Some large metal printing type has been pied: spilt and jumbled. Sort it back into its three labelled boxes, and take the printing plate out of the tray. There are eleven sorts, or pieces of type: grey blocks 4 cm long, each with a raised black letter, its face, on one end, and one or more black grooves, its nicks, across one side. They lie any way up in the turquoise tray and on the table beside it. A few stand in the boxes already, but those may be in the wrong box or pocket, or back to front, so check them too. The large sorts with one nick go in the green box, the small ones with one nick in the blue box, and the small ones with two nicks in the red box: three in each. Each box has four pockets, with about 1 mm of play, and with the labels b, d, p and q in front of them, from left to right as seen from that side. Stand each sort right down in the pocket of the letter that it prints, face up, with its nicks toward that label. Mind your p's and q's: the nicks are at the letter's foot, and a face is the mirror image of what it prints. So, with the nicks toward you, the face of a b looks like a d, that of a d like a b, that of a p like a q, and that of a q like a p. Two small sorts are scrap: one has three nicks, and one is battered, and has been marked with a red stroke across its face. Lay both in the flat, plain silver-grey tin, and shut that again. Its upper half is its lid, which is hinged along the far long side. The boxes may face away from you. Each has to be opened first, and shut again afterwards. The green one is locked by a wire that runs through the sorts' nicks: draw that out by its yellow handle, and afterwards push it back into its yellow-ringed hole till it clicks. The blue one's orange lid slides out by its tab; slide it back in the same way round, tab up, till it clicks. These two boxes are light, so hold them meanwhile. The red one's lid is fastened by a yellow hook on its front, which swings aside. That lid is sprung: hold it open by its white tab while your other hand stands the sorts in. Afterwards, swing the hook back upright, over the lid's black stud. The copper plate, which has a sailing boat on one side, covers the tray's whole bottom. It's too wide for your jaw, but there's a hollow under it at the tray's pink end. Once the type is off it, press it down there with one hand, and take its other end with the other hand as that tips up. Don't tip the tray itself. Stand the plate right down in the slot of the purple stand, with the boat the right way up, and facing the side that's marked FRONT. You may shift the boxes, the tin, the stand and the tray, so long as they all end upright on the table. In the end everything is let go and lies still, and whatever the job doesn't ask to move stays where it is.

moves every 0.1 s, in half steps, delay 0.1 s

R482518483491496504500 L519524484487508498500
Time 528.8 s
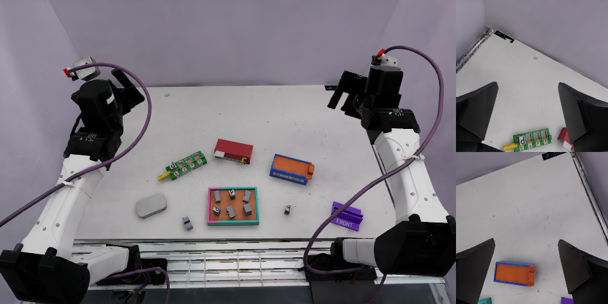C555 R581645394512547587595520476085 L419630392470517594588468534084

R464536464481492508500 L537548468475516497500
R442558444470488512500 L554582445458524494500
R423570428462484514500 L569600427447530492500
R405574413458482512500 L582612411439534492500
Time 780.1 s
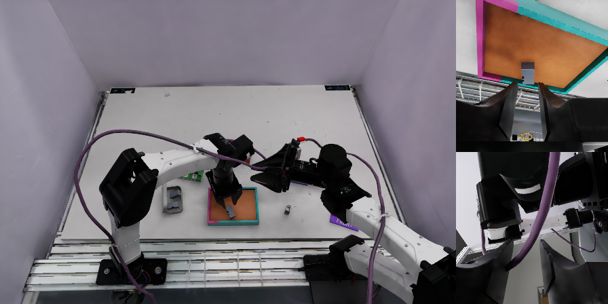C555 R510653342405509531501596473036 L494704341500600501593500536031

hold
hold
hold
hold
L505512505502502498500
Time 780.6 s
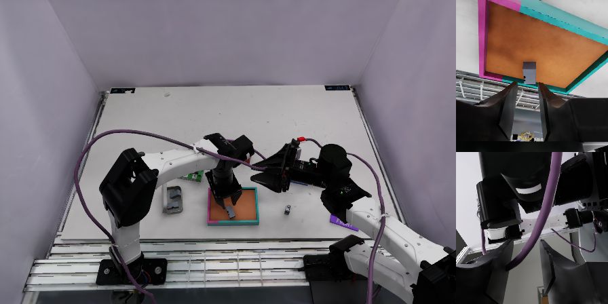C555 R510653342405509531501596473036 L494704341500600500593500536031

L509520506503502495500
L509530504
L505540503
L502542500500502498500
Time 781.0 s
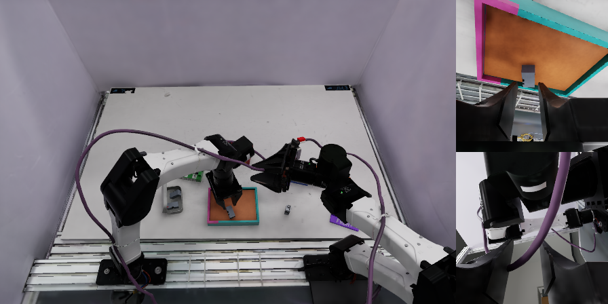C555 R510653342405509531501596473036 L494707341500600500593500536031

L500538498
L502526500
L502516502
L505508503
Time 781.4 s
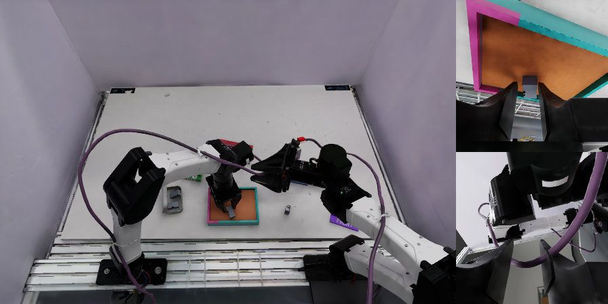C555 R510653342405509531501596473036 L494711341499600499593501536031

L502506502
L502506502
L502506500
L500506500
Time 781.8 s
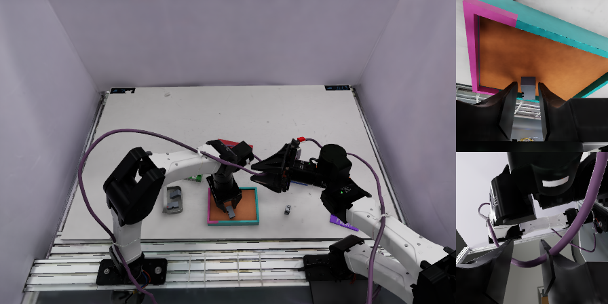C555 R510653342405509531501596473036 L494711341500600500593500536031

L500504500
L500502500500502500469
L500500500500500500469
L500500500500500502480
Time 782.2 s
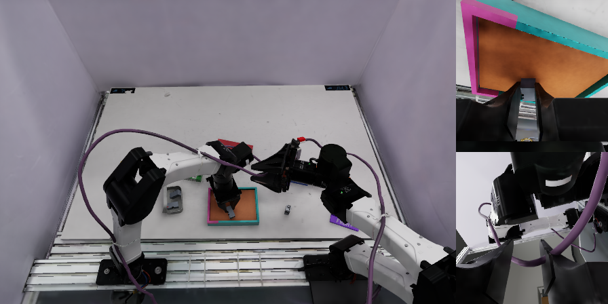C555 R510653342405509531501596473036 L494712341501600500593500536019

L500500500500500502482
L500500500500500502482
L500500502500500500482
L497500496498500502490
L493498493497500505490
L495478497494492503490
L496458499492484500490
R500504502498500498500 L496432523487458494490
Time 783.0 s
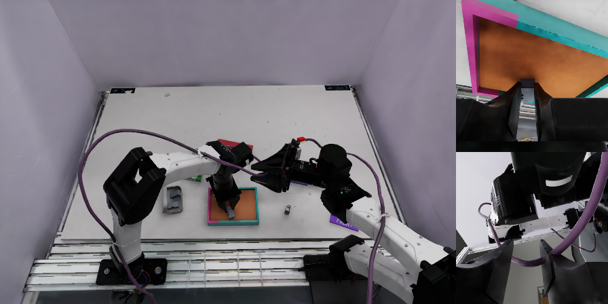C555 R510653342405509531501596473036 L494712340500600499593501536019

R500510502495500497500 L500408551484430489490
R503492516502510498500 L497392590480402483490
R504474530507518497500 L491386612476384482490
R507486558519540492500 L492384618475384478490
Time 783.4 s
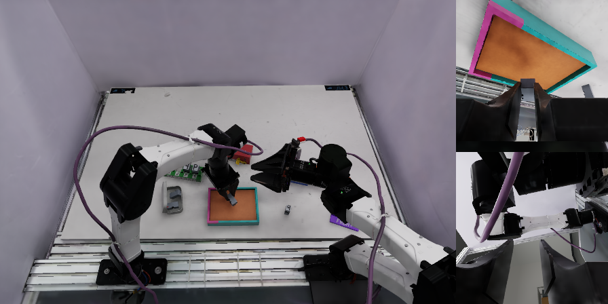C555 R510653342406509533500596473036 L494701350507600495579497562019

R512498581528560486500 L494386615475388476490
R519524608537584479495 L496410596480410480490
R527548625542600474495 L499432580484428481490
R527582625538604466494 L497476539486454489490
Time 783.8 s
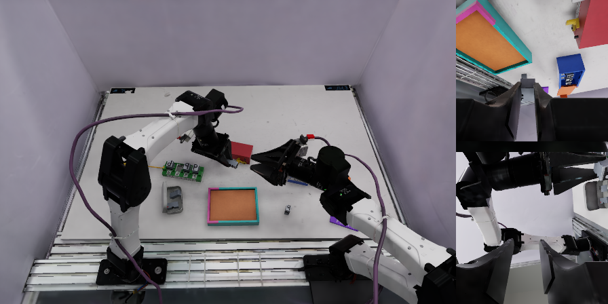C555 R511654351418509556500599483033 L493686370521598497540494592019

R524602624533606463500 L496508509485470495490
R509600606527588460500 L497510496487482496490
R500590592523574463500 L499508494491488498490
R497548566520550476500 L500498498495490497490
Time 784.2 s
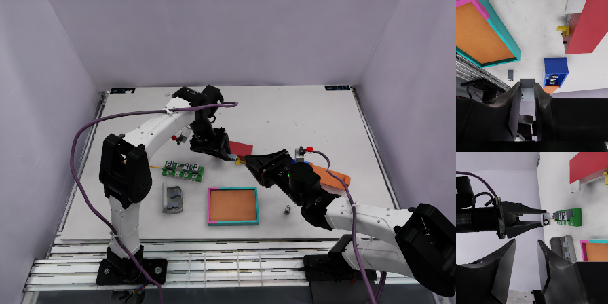C555 R509676365448519584518598489030 L493686372524597495527499596019

R489512547520532488500 L498496500495492497490
R490478531518520497500 L498496500497494496490
R488464523515512503500 L500494500497494496490
R489464516513506502500 L498496500497494496490
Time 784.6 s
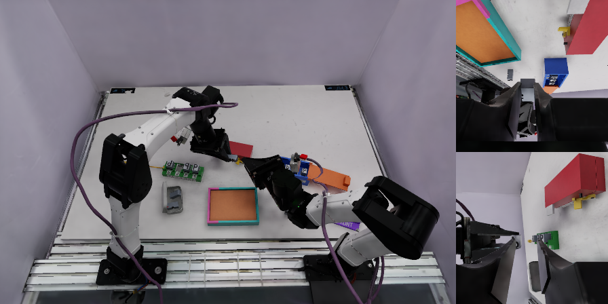C555 R509685370464519591526596490030 L493686372524597494526500597019

R490472512508504500500 L498496500
R488478511506502499500 L496496503
R488480511506502499500 L498494502
R487484507 L500492502
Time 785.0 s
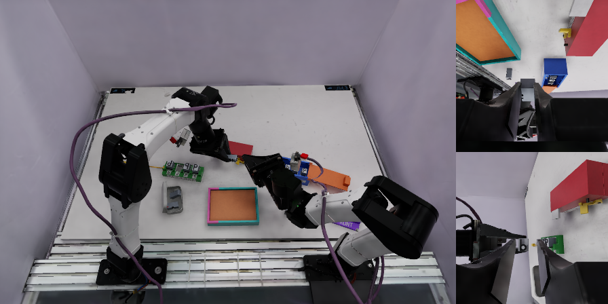C555 R509682371466516593524597492030 L493686372525597493523501597019

R492498502 L502492500
R498506500 L500494500
R500508500 L500494500
L500494500
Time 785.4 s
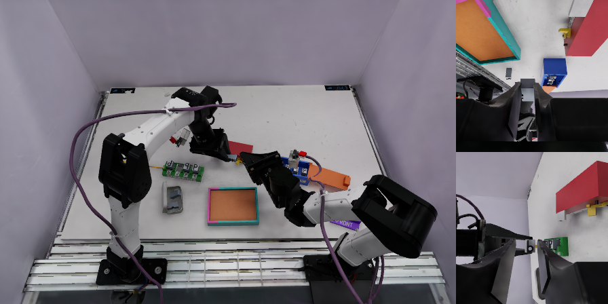C555 R508680372466515593525597494030 L493686372525597493523501597019

L500494500
L500494500
L500494500
L500494500
L500494500
L500494500
L500494500
L500494500
L500496500
hold
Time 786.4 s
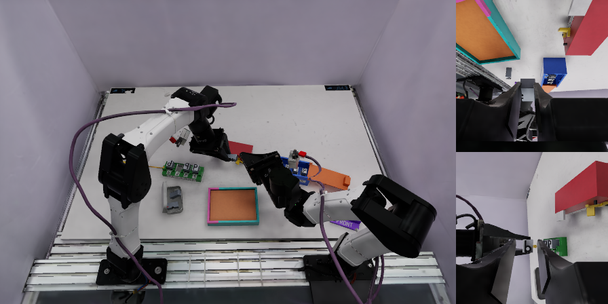C555 R508681372466515593525597494030 L493686372525596493523501597019

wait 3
R492500502
R486502503498500502500
R474504505
R464504505
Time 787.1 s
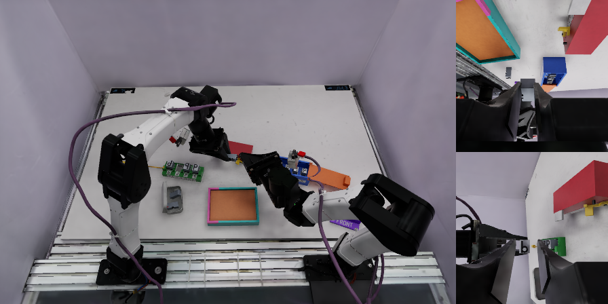C555 R507682372466516593526596493030 L493685372526596493523501597019

R464500505
R469494506
R482490503
R490488502
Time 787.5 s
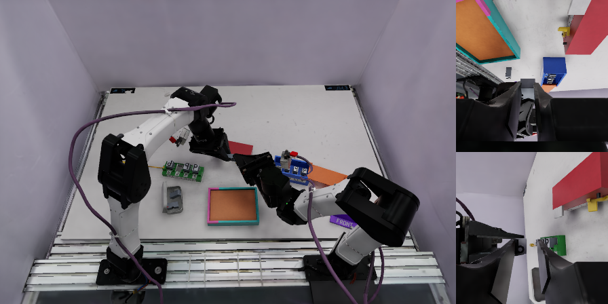C555 R502684373466517592527596492030 L492686372525596493523501597019

R496486501
R498486500
R496488501
R496488501
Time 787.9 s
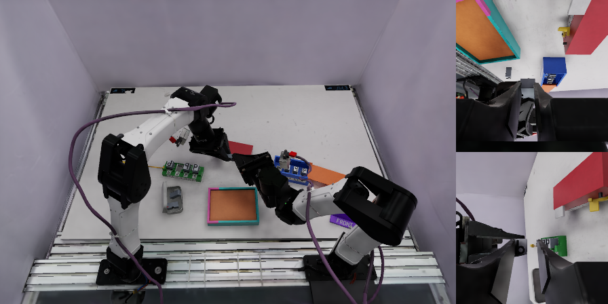C555 R502684373466517593526596492030 L492686372525596493523501597019

R496490501
R498494500
R500498500500498500471
R500500500500498498471
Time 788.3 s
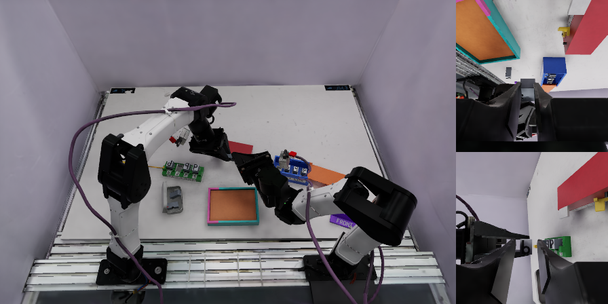C555 R501682373466515593524597493025 L493686372525596493523501597019

R500500500500498498481
R500500500500498500486
R500500500500498500486
R500500500500498500486
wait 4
L500500500500500502517
L500500500500500502517
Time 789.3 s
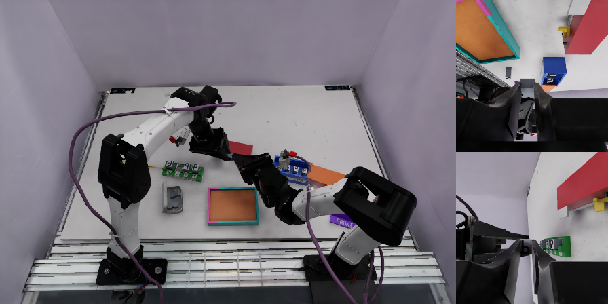C555 R501682373466515593525597493015 L493685372525596493523501597019

L500500500500500502516
hold
R504500501
R504500501
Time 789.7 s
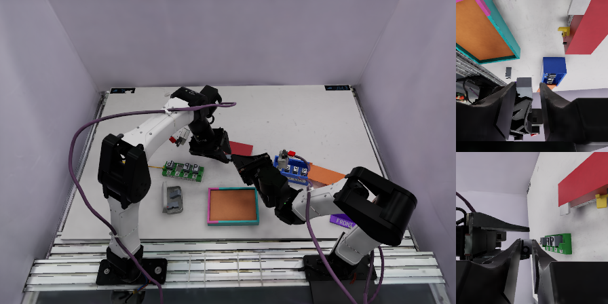C555 R500682372464516592524597493015 L493685372526596493523500597035

R504500501
R504502501500502498490 L498500498500502502500
R504504499 L495502493498504502500
R524514497496502491490 L486488503506516501500
R546522493493502485490 L478474514516526501500
R576518503491506475490 L479480516535560503500
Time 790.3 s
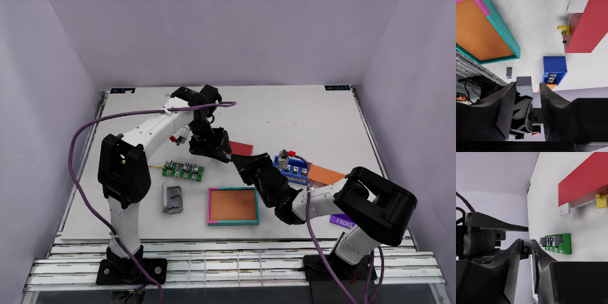C555 R501682372464516592525597493015 L493684373526596494526498596035

R600520511488508468490 L481494516550588506500
R617506536489516463490 L479510518564614514500
R628502550488520460490 L481512528575628518500
R622514552486522458490 L482516532583636527500
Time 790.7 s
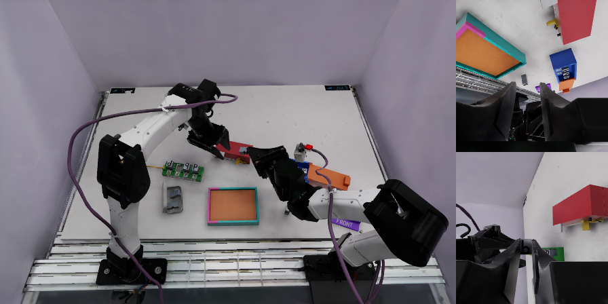C555 R516677377474517595531595491015 L490683376524597505559481578035

R609516548484520460490 L488518531586640532500
R572512535486512472490 L494520534587642540500
R547508523490506480490 L497516539590640545500
R522508510491500487490 L497512545592638551500
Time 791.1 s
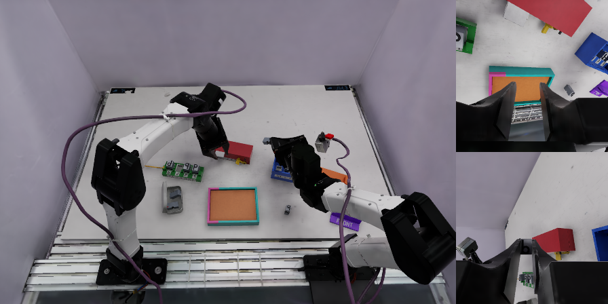C555 R533677386490524597543588482015 L488687377521594525595474517035

R507504503494498491490 L497508549595634557500
R500498500497498494490 L500502553598628562500
R498494500 L504496554601624568500
R498492502 L508490553602618574500
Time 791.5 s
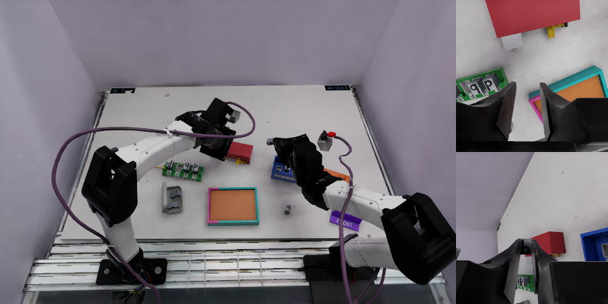C555 R535679386491527596547586480015 L487692379522587545586504450035

R496492503 L511484555605614577500
R496492503 L512482551603604580500
R498496500 L513482546601596580500
L510512539585578571500
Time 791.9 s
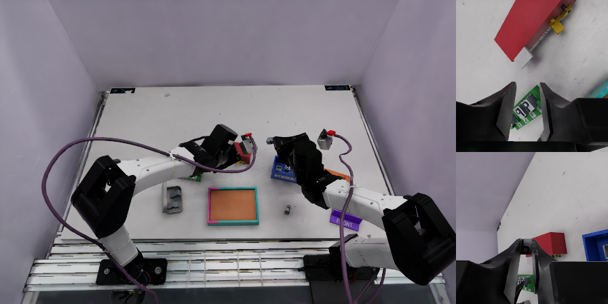C555 R535678386491527596548586480015 L487696381525573564536554424035

L506540531568564564500
L505540534547538542500
L505542536531520524500
L506522529520508510500
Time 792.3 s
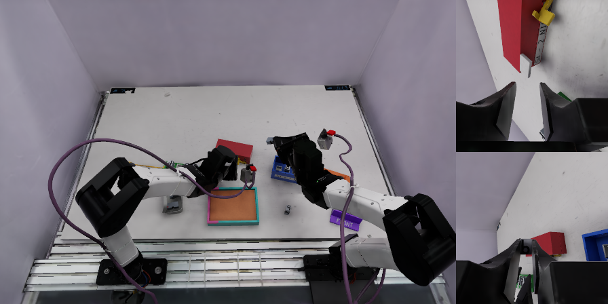C555 R535678386491527596548585480015 L486703384526563573493577437035

L504506520515504501500
L500502510510500500500
L497508505506500499500
L496512503
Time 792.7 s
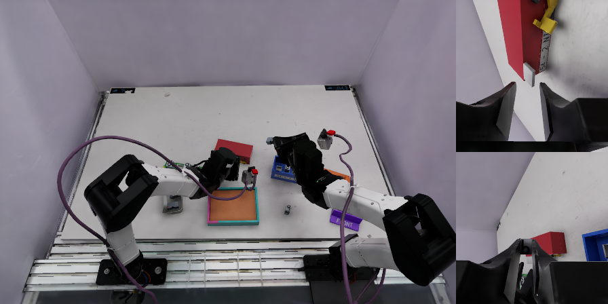C555 R535678386491527596548586480015 L488704386528559576489580442035

L496514501
L494514501
L494514499
L496508501
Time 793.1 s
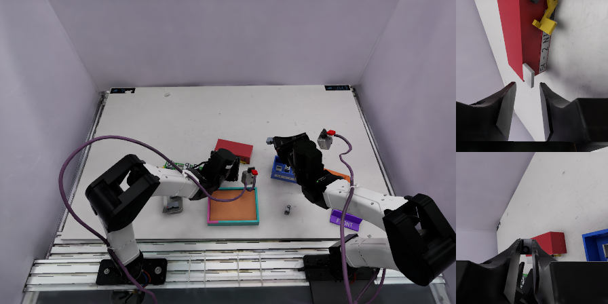C555 R535678386491527596548586480015 L488705386528558577489581443035

hold
hold
hold
hold
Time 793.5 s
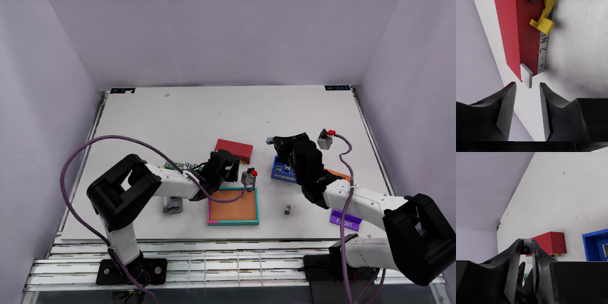C555 R535678386491527596548586480015 L488705386528558577489581443035

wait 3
L505498507
L509496517502500500500
L509504525500500500500
L510510533498500502500
L513494534
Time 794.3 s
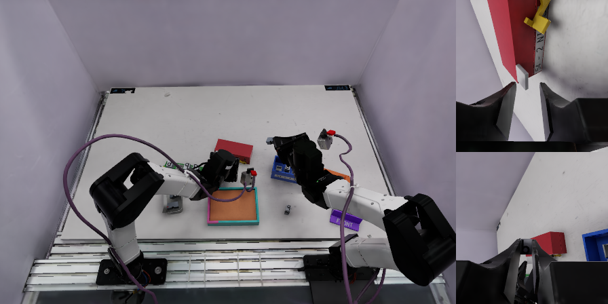C555 R535678386491527596548586480015 L487708388526559576488581442035

L516480531
L519460525501504496500
L522446520503506493500
L528448517500508490500
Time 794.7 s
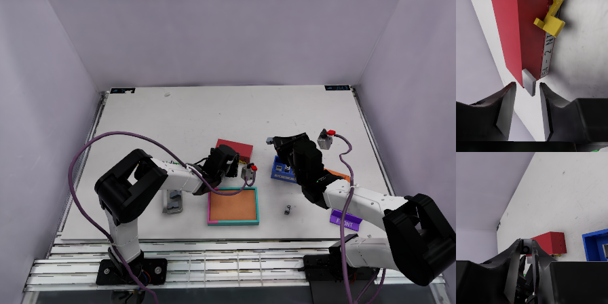C555 R535678386491527596548586480015 L487707392524559577489581442035

L531448514497510486500
L534440520497514472500
L537428523498514460500
L533426524496514448500
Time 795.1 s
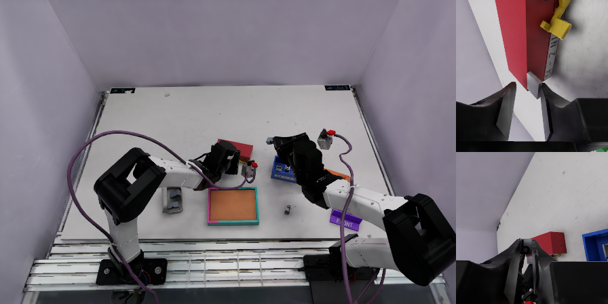C555 R535678386491527596548586480015 L487707393527562574489578439035

L531422521496514440500
L531418522495516434500
L533418522494516430500
L533424522490516431500
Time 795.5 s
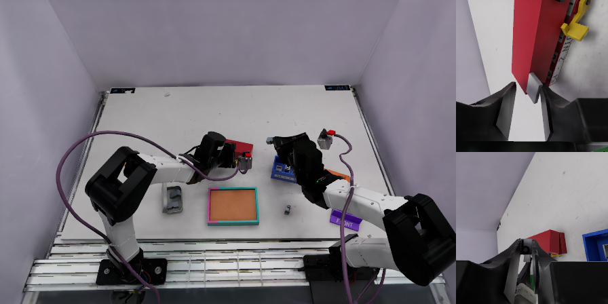C555 R535678386491527596548586480015 L488704396541560569502575434035

L533428522487518433500
L529432515485520436500
L527430513483520436500
L530428517482520438500
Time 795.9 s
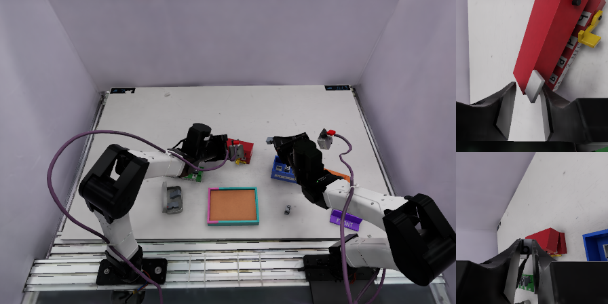C555 R535678386491527596548586480015 L487703398557555561517564425035

L530430519480520441500
L535432522477522443500
L535440524473524446500
L534454520468526449500
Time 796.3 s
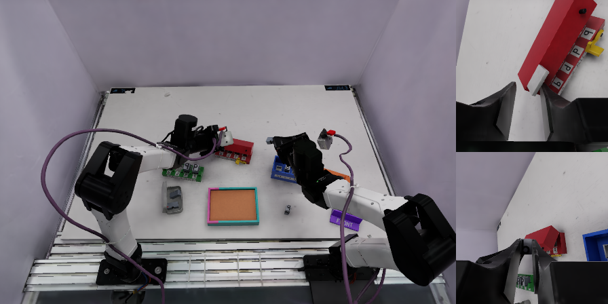C555 R535678386491527596548586480015 L487699402571547552528550418035

L531462512464528452500
L528470507459528455500
L525476503455528458500
L525480501452530463500
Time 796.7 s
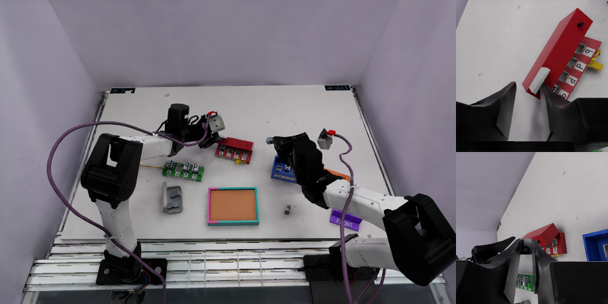C555 R535678386491527596548586480015 L488696407583538540530531410035

L522482498450530465500
L519488494447530468500
L517492491445530470500
L516494487442530473500
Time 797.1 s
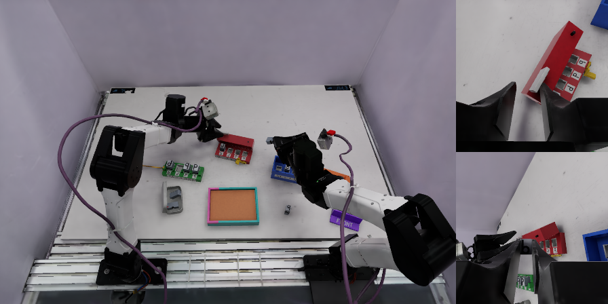C555 R535678386491527596548586480015 L489696411591532525524508403035

L513496483438530475500
L513498483437530480500
L511496484437530482500
L509496484442528483500
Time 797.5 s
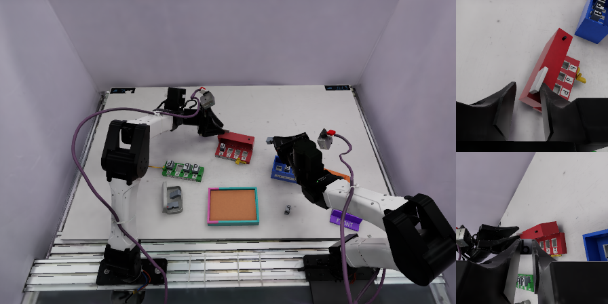C555 R535678386491527596548586480015 L491697414596527509514484402035

L506494480446526482500
L504490471458520486500
L503486473471516487500
L503484475480512490500
